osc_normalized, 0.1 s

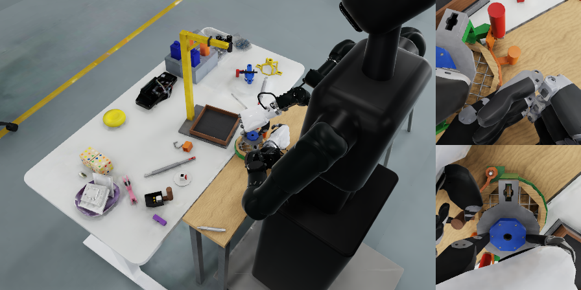R 321 5 88, 3 -4 -100, 66 76 0, 44, tips -15 113 193, -15 181 201, -26 128 150, -48 134 143, -69 139 137. L 270 -50 38, 45 -21 -87, -43 -90 -1, 17, tips 57 136 191, 60 176 200, 60 135 146, 80 139 136, 101 145 128. Camera -145 775 1143, 40 -48 -78, -77 -64 0

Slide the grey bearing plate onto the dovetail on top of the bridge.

[0.000, 0.000, 0.000, 0.000, 0.000, 0.000, -0.15, 0.000, -0.006, 0.000, 0.001, 0.007, 0.000, 0.000, 0.000, 0.000, 0.000, 0.000, 0.000, 0.000, 0.000, 0.000, 0.000, 0.000, 0.000, 0.000, 0.000, 0.000, 1.00, 0.000, 0.000, 0.000, 0.000, 0.000, 0.000, 0.000, 0.000, 0.000, 0.000, 0.000, 0.000, 0.000, 0.000, 0.000]
